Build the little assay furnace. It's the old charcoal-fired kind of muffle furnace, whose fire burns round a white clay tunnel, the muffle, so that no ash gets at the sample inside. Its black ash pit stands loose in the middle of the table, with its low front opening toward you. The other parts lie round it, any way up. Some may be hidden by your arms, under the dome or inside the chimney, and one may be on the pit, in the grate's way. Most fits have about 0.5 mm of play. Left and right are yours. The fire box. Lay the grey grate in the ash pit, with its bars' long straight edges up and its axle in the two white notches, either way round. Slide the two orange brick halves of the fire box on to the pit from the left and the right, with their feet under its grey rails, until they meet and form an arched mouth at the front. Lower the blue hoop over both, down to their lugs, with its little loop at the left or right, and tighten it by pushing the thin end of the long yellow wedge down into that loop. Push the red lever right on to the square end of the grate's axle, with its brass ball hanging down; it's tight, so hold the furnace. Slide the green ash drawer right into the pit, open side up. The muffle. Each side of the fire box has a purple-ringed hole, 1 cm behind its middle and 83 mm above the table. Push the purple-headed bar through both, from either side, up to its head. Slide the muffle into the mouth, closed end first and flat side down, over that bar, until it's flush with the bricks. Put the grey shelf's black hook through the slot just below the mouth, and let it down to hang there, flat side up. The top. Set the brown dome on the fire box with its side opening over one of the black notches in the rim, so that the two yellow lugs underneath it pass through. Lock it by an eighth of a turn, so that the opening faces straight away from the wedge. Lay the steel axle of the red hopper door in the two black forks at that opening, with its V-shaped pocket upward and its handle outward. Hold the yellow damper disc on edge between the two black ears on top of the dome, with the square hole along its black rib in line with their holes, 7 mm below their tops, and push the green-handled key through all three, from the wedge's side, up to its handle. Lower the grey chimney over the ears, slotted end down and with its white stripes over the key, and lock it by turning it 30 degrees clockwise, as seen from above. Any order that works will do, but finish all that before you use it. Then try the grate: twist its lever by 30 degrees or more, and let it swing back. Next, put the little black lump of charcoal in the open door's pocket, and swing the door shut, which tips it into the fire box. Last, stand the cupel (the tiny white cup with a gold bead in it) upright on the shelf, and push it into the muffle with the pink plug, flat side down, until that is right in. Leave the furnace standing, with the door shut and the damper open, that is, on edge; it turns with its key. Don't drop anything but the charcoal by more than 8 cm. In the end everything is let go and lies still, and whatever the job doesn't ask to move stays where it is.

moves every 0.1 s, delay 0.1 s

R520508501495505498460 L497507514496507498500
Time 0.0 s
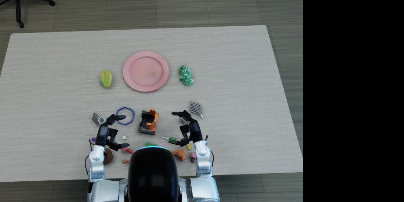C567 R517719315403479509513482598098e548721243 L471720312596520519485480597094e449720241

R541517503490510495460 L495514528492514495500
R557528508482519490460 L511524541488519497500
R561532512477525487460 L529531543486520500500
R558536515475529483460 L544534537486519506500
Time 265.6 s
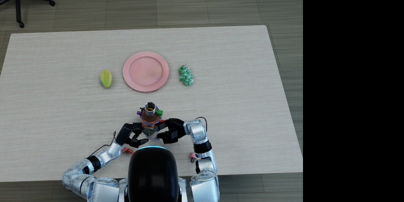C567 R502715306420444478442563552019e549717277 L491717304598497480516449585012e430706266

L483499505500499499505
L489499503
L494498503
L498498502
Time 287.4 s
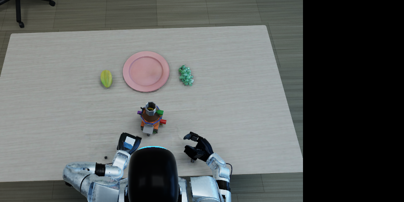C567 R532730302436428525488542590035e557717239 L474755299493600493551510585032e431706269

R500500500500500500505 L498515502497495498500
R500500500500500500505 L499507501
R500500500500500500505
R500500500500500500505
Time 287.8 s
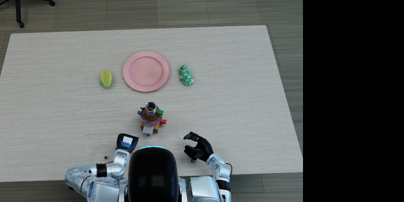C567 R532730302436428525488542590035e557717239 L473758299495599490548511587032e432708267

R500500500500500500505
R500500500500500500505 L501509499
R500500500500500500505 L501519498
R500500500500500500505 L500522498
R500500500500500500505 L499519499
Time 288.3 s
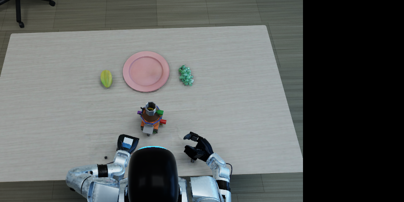C567 R532730302436428525488542590035e557717239 L474763298496599490548511587032e433709266

R500500500500500500505 L498510499500499500470
R500500500500500500505 L499505499500499500470
R500500500500500500505 L500501499500499500480
R500500500500500500505 L500501499500500500492
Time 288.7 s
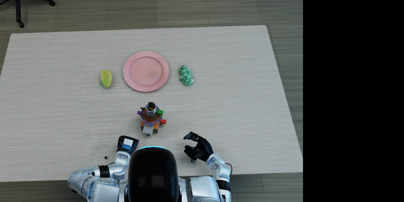C567 R532730302436428525488542590035e557717239 L473765299496599490547511588012e434711265

R500500500500500500505 L500501499499500500492
R500500500500500500505 L500501499499500500492
R500500500500500500505
R500500500500500500505
R500500500500500500505
R500500500500500500505
R500500500500500500505 L500492499
R500500500500500500505 L500484499
R500500500500500500505 L501470500
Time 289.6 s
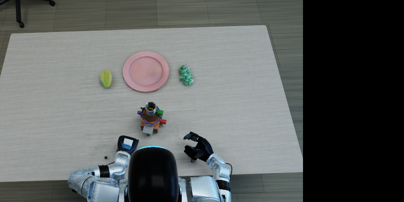C567 R532730302436428525488542590035e557717239 L473764298495599487546513588012e433710266

R500500500500500500505 L502461502
R500500500500500500505 L502466502
R500500500500500500505 L502475500
R500500500500500500505 L502487500
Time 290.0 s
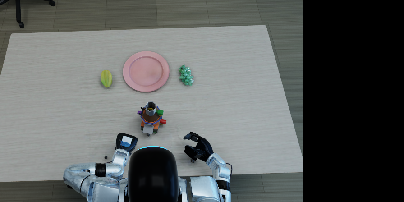C567 R532730302436428525488542590035e557717239 L473754298495599488547513587012e431706269

R500500500500500500505 L501493502
R500500500500500500505 L501496503
R500500500500500500505 L501496503
R500500500500500500505 L501496503
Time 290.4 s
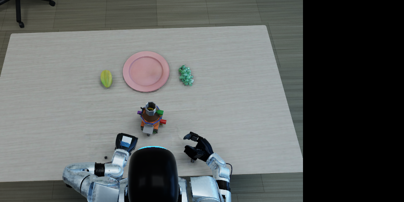C567 R532730302436428525488542590035e557717239 L473753297495599487546513588012e431705269

R500500500500500500505 L501496503
R500500500500500500505 L501497503
R500500500500500500505 L500499502
R499500500500500500505
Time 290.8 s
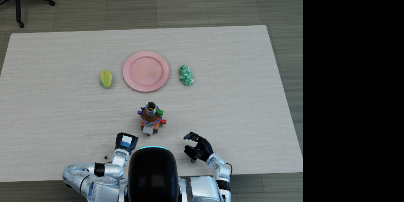C567 R532730302436428525488542590035e557717239 L473752298496599489547512588012e431705269

R500500500500500500505
R500500500500500500505
R490505493499502491505 L502483501499500490492
R480510485499504483505 L504467502497500479492
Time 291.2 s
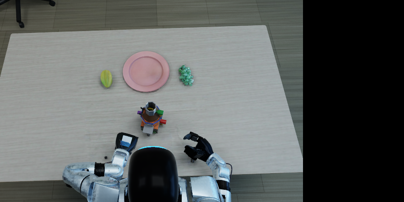C567 R532730302434429526490543590035e555717237 L473751299497599490547510588012e429703267

R459508485501508480505 L508461503495501467492
R443502491505510483505 L515462506496502459492
R440496498507510489505 L517466509497501455492
R445495501507509493505 L517467511497500454492
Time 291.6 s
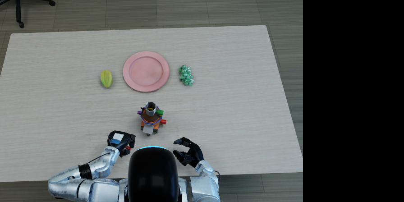C567 R516732298426442534509542590035e547716230 L474741298536592483549497587012e422697259

R460495503505505496505 L516470511496500454492
R471495503503502498505 L513471510496499455492
R484497501502499499505 L512474508495499455492
R490497500501499500505 L512475507495499455492e514528491
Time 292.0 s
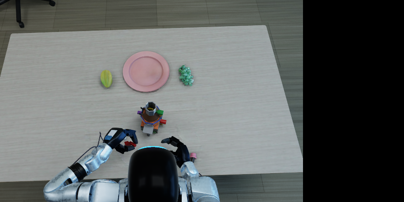C567 R507732299426444537516538591035e539716228 L479732301576561479542478588012e422698255

R494498499501499500505 L512477506495499455492e519533493
R495498499500499501505 L511477506495499456492
R495498498500499501505 L512478505494499457492
R495498498500499501505 L515478504494499457492
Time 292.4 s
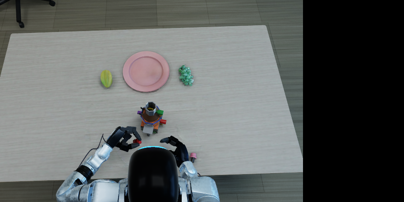C567 R507732299426444536516538591035e539716228 L485726302596514477527465590012e430709253

R495498499501499501505 L519478502494499460492
R497499499500499500505 L522478500494499462492
R499499500500500500505 L521482498496500473492
R500500500500500500505 L518486498497500483492
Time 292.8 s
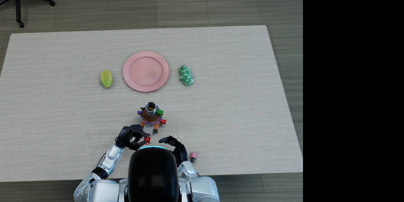C567 R506731299426443535515537592035e539716228 L493719303593471479509462592012e439717254

R500500500500500500505 L510492498498500493492
R500500500500500500505 L505495499499500496492
R500500500500500500505 L502498499
R500500500500500500505 L502499499
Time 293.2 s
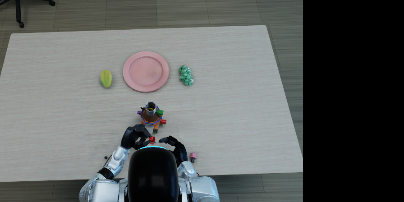C567 R506731299426443535515537592035e539716228 L495717303592466480507462592012e442719254

R500500500500500500505 L502498499
R500500500500500500505 L501498499
R500500500500500500505 L501498499
R500500500500500500505
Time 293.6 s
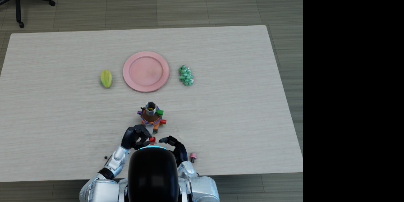C567 R506731299426443535515537592035e539716228 L495717302592466479507462592012e442719254

R500500500500500500505
R500500500500500500505
R500500500500500500505
R500500500500500500505
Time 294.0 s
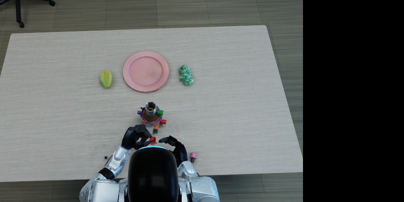C567 R506731299426443535515537592035e539716228 L495717302591465479507462592012e442719254

R500500500500500500505
R494497502499500501505
R488493504498500502505
R485490506499500502505
R486489506500499501505
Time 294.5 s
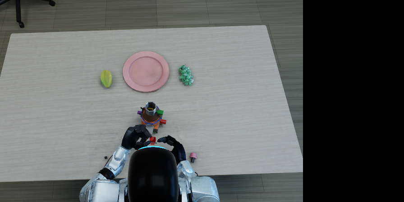C567 R503730300427443537515539591035e537717229 L495717302591465479507462592012e442719254

R488491506500499500505
R489492505500500500505
R492494503500500500463
R496496501500500501463
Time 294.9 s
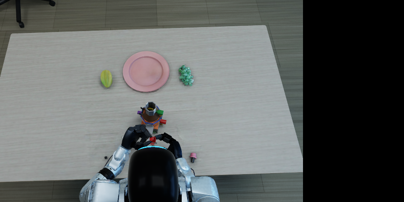C567 R499727301427443537515539591028e536718230 L495717302591465479507462592012e442719254

R498498501500499500474
R499498501500500501478
R499499501500500500478
R499499500500500500478
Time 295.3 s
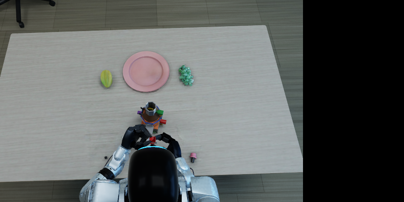C567 R499727302426443537515539591025e535718231 L495717302591465479506462592012e442719254

hold
hold
hold
hold
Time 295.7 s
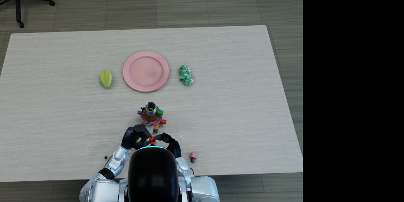C567 R499727302426443537515540591025e535718231 L495717302591465479506462592012e442719254

L500500500500500500517
L500500500500500500517
L500500500500500500513
L500500500500500500509
L500500501499500500507
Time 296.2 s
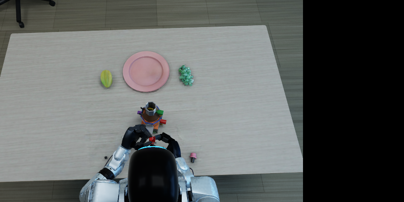C567 R499727301427443537515539591025e535718231 L495717302591465479507462592017e442719254

L500500501499500500506
L499500501500500500506
L499501501500499500506
L492503502500499500505
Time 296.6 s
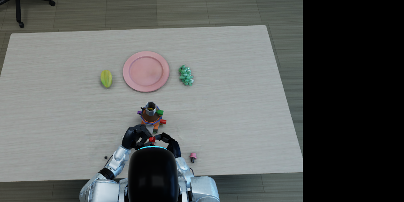C567 R499727301427443537515539591025e535718231 L496717302591465479507463592019e442719254

L485505504500499500505
L482506505500500500505
L483506505500499500505
L490503504500499499505
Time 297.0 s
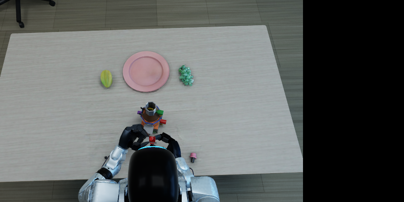C567 R499727301427443537515539591025e535718231 L491719303591465478508463593019e441718254

L494501503500499499505
L497500502500499500505
L498500501501499500505
L499500501501500500505
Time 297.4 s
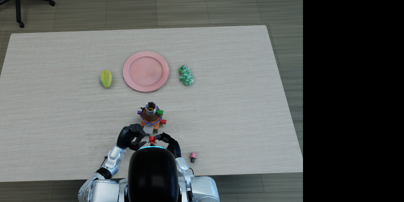C567 R499727301427443537515539591025e535718231 L490719303591464479507463593019e440717253

R506512505502504487490 L493497503488496501508
R511524510503508474490 L489495504474493503507
R518530513506511463490 L484496499466488511507
R521529514509512459490 L484498494465486518506
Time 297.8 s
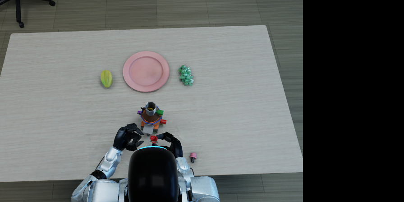C567 R502733304418460541530531590025e536718231 L486719304594466495500486599021e434712250

R524521515513512458490 L488501489471485524506
R524514516516511458490 L493502488477486526505
R523503515520510459490 L504502493487490519505
R521496513523509460490 L512502497493494512505
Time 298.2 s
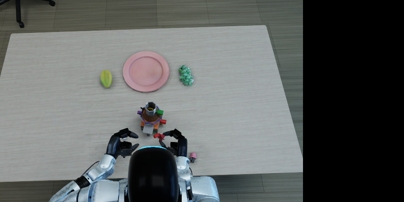C567 R511738309413494549549495587025e539719233 L482720300599496517484513598022e424701246

R516487511527508462490 L511502500497497505505
R512481510530506463490 L505503498498500504505
R504475506533503466490 L500503498499500502505
R498471502534500467490 L500501499500500501505
